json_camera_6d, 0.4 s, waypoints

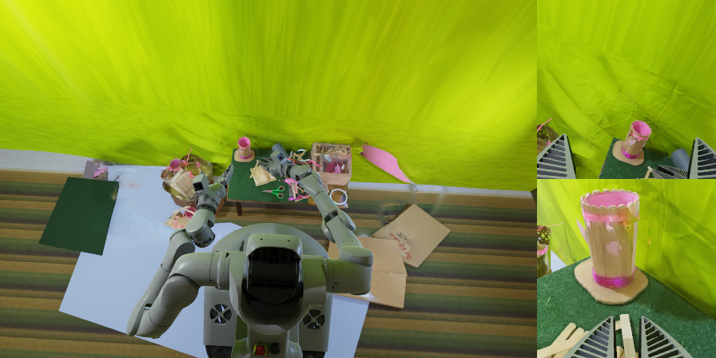R -35 -95 1582, -61 -23 76, 69 -63 37, 23. L -211 -37 1194, 3 -61 79, 95 -22 -20, 119. Camera 1366, 2 -49 -87
{"right": {"position": [-0.035, -0.095, 1.582], "rotation": [-0.389, -0.745, -0.542, 0.688, -0.626, 0.367], "gripper": 0.023}, "left": {"position": [-0.211, -0.037, 1.194], "rotation": [-0.299, -0.757, -0.580, 0.954, -0.221, -0.204], "gripper": 0.119}}

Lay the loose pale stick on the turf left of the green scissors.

{"right": {"position": [-0.039, -0.094, 1.592], "rotation": [-0.390, -0.744, -0.542, 0.687, -0.627, 0.366], "gripper": 0.022}, "left": {"position": [-0.211, -0.037, 1.194], "rotation": [-0.299, -0.757, -0.580, 0.954, -0.221, -0.204], "gripper": 0.119}}
